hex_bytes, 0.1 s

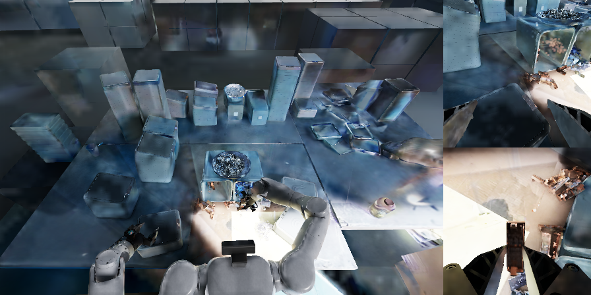R 121 1145 547, -47 88 -8, -44 -15 88, 17. L -364 944 347, 26 56 79, 95 0 -31, 83. Camera 1269, 0 72 69, 100 1 0

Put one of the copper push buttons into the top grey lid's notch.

70375077C84877D76FE06800800800800800800000
